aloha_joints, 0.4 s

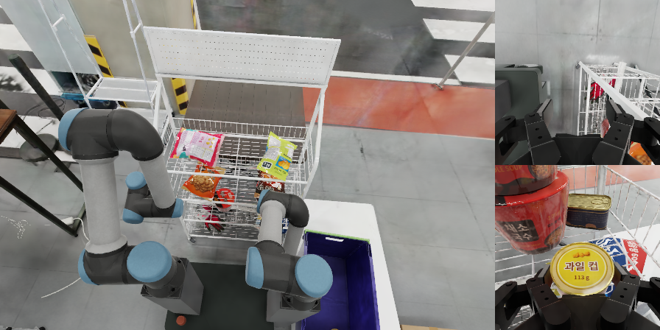R joints -186 33 80 100 -97 4, 468 -194 423, 81 -20 -55, -24 -97 0, 70. L joints -175 -48 146 -195 -92 -88, 347 406 763, 12 -2 -99, 99 5 12, 64. Camera -196 -40 1943, 57 2 -82, 8 -100 3
[-3.053, -0.838, 2.549, -3.402, -1.607, -1.538, 0.75, -3.247, 0.578, 1.399, 1.749, -1.687, 0.071, 0.82]

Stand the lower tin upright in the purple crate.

[-3.053, -0.838, 2.549, -3.402, -1.607, -1.538, 0.74, -2.749, 0.438, 1.688, 1.805, -2.191, 0.396, 0.70]
